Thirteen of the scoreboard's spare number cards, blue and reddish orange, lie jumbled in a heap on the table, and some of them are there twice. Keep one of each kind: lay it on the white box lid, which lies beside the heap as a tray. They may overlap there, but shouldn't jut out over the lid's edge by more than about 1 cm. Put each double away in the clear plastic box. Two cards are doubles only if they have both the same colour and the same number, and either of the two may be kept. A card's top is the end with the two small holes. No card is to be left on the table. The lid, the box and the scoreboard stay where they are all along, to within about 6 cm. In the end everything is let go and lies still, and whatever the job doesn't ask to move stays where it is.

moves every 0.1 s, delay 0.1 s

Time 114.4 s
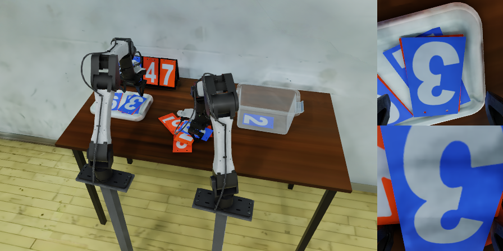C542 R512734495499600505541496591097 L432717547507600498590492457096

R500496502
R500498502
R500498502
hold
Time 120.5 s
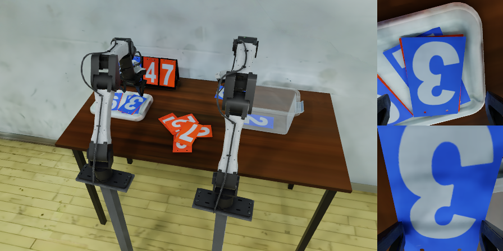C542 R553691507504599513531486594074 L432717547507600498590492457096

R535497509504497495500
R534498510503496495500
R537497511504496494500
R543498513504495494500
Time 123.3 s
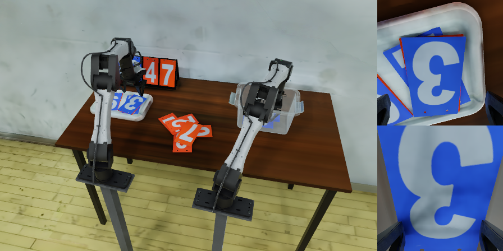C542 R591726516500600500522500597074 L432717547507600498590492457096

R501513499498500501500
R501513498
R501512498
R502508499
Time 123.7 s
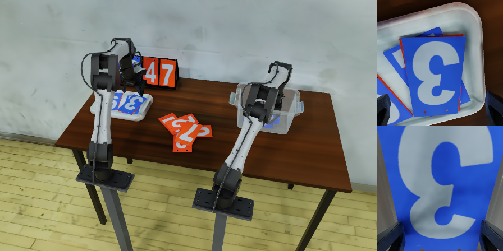C542 R591729516499600499522501597074 L432717547507600498590492457096

R502505499
R501505499
R501505499
R501505499
R501504499
R501504499
R501504499
R501504499
R500503499
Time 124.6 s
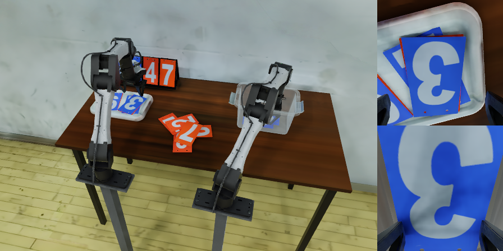C542 R591729516499600499522501597074 L432717547507600498590492457096

hold
hold
hold
hold
R500500500500500500514 L512501491
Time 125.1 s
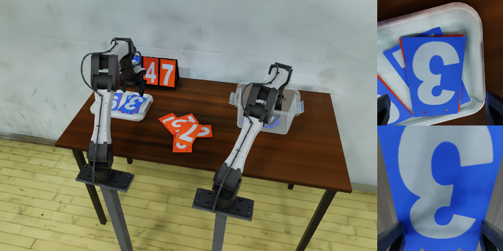C542 R591730515499600498522502597074 L432717547507600498590492457096

R500499500500500500512 L524501481
R500500500500500500506 L533501473500499501500
L532499479
L531499479
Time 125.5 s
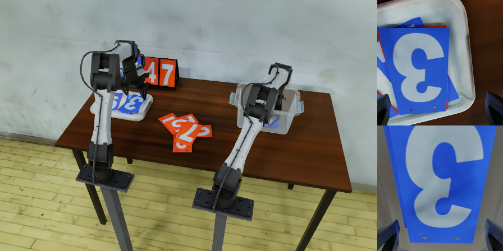C542 R591730515499600498522502597086 L440717540506600497589493456096

L531502477500497501500
L533504472499497502500
L529502478
L529502478500497501500
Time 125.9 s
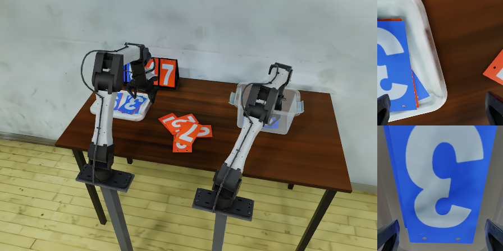C542 R591730515499600498522502597086 L450718533505600497589494456096

L529503477501496501500
L533503472500496502500
L528502478
R500487500502500499500 L527503478500497501500
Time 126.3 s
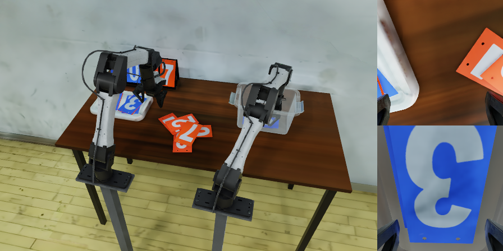C542 R591730515499600498522502597086 L460718525504600497590495456096

R500476500503500498500 L528504477500497502500
R500464501504500497500 L532504472500497502500
R501462502506500496500 L528503478
R504452507509500494500 L526503478501497501500
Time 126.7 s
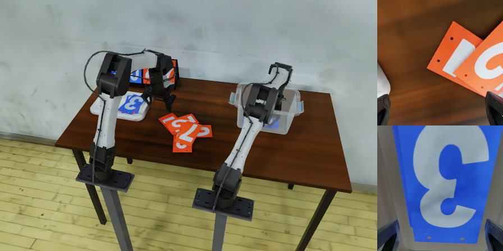C542 R590728514498600497522503597086 L469718518503600497590496456096

R503446505510500494500 L527503477501496502500
R504437506512500493500 L532504472500496502500
R503441506512500493500 L527504477500497502500
R503438506513500492500 L525504477500497502500
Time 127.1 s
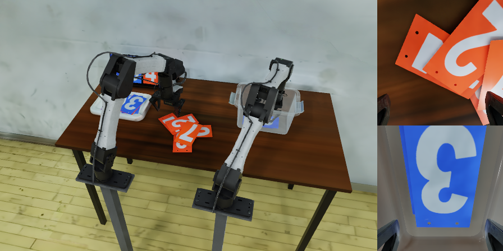C542 R591720515501600502522498597086 L479718511502600498590497457096

R503438504514500492500 L526505476500496502500
R502437504514500491500 L530505474500497502500
R501444502512500493500 L526505478500497502500
R500451500511500494500 L522505482500497502500
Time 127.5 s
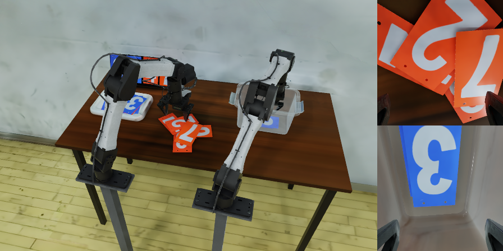C542 R591708516506599511522488597086 L487718503501600498591498458096

R500458500509500494500 L520506486500496502500
R500459500509500494500 L520506488500497502500
R500460499509500495500 L519507489500498502500
R500462499508500495500 L515510491500498503500
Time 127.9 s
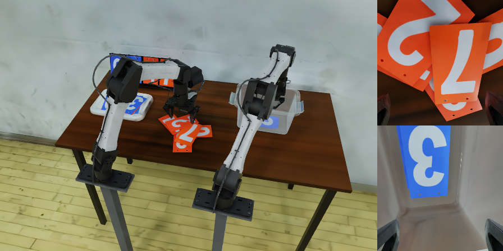C542 R592702517509598516521482596086 L493717499502600500591498459096

R499465498507500496500 L512512492499498504500
R499467499507500496500 L510513493499498504500
R499466499507500495500 L510513494499499504500
R500463499508500495500 L510512494499499504500
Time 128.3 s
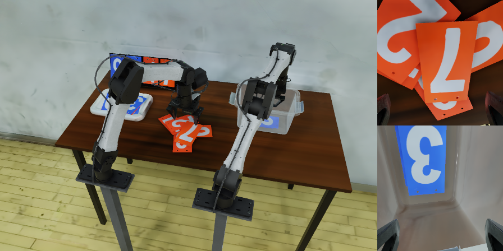C542 R592701517510598517521481596086 L496717497502600500592498461096

R500462499508500495500 L510512493499500503500
R500465499508500495500 L508512494499500503500
R500467499507500496500 L505512496499500503500
R499469499507500496500 L504512498499500503500
